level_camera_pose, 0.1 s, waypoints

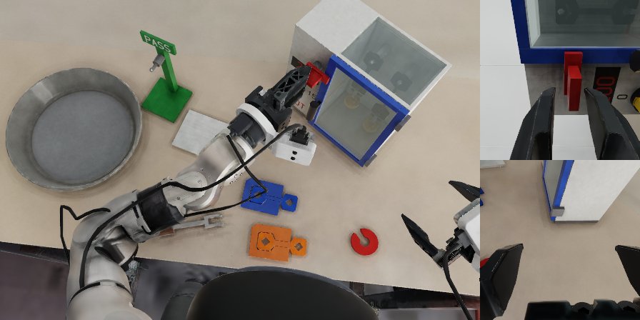R 278 576 148, -40 51 76, 78 -23 58, 81. L 92 510 318, 69 1 72, -1 100 0, 23. Camera 681, 0 94 35, 100 0 0
R569644287460551576578477558081 L523628329569501572499600500023

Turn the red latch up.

L524628330569502573499600498023
